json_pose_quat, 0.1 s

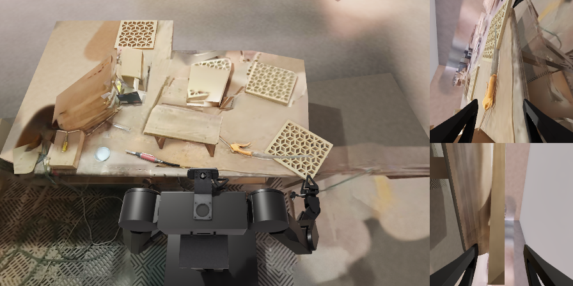R 292 -526 12, 100 2 1, -1 0 100, 54. L 237 -87 88, 51 -81 -28, -46 2 -89, 54. Camera -183 -41 1359, 46 1 -89, 1 -100 -1
{"right": {"position": [0.292, -0.526, 0.012], "rotation": [0.497, 0.490, 0.505, 0.507], "gripper": 0.054}, "left": {"position": [0.237, -0.087, 0.088], "rotation": [0.052, -0.365, 0.712, -0.598], "gripper": 0.054}}

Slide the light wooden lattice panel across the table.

{"right": {"position": [0.291, -0.525, 0.012], "gripper": 0.011}, "left": {"gripper": 0.055}}
